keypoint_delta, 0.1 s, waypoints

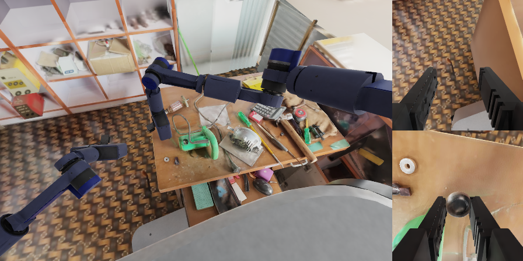R -137 664 432, -1 100 0, -38 -1 93, 17. L -325 653 353, -4 82 57, 100 0 7, 31. Base. Head -22 56. Camera 765, 0 83 56, 100 0 0

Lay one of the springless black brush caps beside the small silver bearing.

R484572463497500512510501479 L499500500505499501496499501 E501499
